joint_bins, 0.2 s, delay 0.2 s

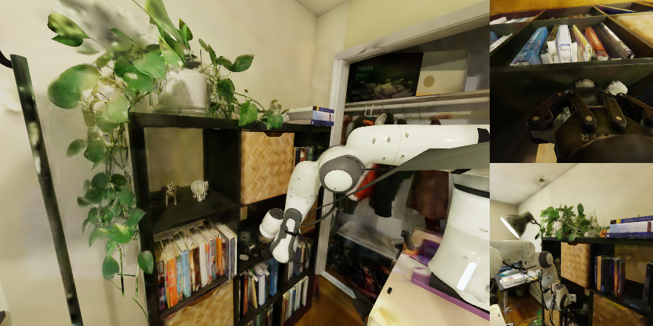R joints 25 88 -15 -80 2 192 32, 664 126 -711, 44 -5 -90, 12 99 1, 40. Camera 66 683 -46, 77 -61 -19, -61 -79 2

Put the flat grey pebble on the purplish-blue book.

131 118 128 111 128 135 128 0
